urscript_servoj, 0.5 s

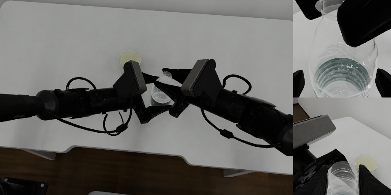R joints 24 84 -35 -62 -42 40, 292 -51 225, 47 83 -30, 87 -50 -2, 33. L joints -37 104 -44 41 -39 -23, 289 -49 153, 37 -85 -37, -92 -40 2, 81. Camera 36 -35 694, 40 4 -92, 9 -100 0
servoj([0.4179, 1.4732, -0.6058, -1.0823, -0.7321, 0.7010]) # right
rq_move(168) # right
servoj([-0.6505, 1.8068, -0.7735, 0.7205, -0.6825, -0.4021]) # left
rq_move(40) # left

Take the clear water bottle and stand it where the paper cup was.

rq_move(183) # right
servoj([-0.6589, 1.8290, -0.7995, 0.7151, -0.6626, -0.3974]) # left
rq_move(86) # left
